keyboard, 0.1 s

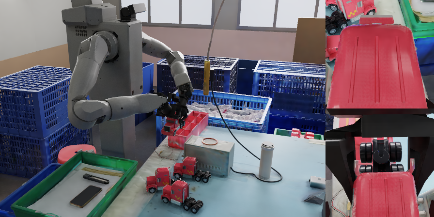R 52 696 1785, 34 67 66, 89 1 -46, 89. L 68 730 1804, -35 59 -73, -90 0 44, 61. Camera 962, 0 34 94, 100 0 0

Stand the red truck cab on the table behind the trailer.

R> r1 L> f1 x40
